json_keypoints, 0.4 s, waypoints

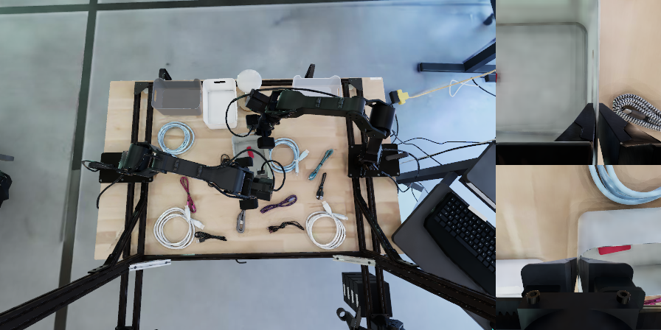R 113 -25 85, -12 37 -92, -99 -9 9, 2. L -82 3 87, 11 -23 -97, -99 -10 -8, 2. Camera -164 16 924, 18 -1 -98, -2 -100 0
{"right": {"points": [126.7, -69.4, 195.8, 123.8, -24.1, 84.2, 101.6, -26.1, 86.2]}, "left": {"points": [-95.1, 30.7, 203.0, -93.4, 2.1, 86.0, -71.4, 4.3, 87.8]}}

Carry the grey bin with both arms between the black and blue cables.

{"right": {"points": [126.7, -69.5, 189.2, 122.5, -24.2, 77.7, 102.7, -25.9, 79.5]}, "left": {"points": [-94.7, 29.8, 196.9, -91.9, 1.6, 79.9, -72.0, 3.6, 81.6]}}
